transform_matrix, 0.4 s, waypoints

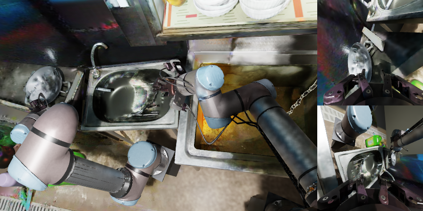R 261 318 206, -7 70 -71, -7 71 71, 50. L 24 935 64, 52 52 -68, -44 -52 -73, 55. Camera 0 1 1023, 23 33 -91, 41 -89 -22
right matrix: -0.995 -0.072 -0.074 0.261 -0.103 0.705 0.701 0.318 0.002 0.705 -0.709 0.206; gripper: 0.050
left matrix: 0.737 -0.436 0.517 0.024 -0.675 -0.520 0.524 0.935 0.040 -0.734 -0.677 0.064; gripper: 0.055

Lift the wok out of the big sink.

right matrix: -0.995 -0.072 -0.074 0.261 -0.103 0.706 0.701 0.318 0.002 0.705 -0.709 0.206
left matrix: 0.728 -0.437 0.528 0.041 -0.684 -0.512 0.519 0.955 0.044 -0.739 -0.672 0.042
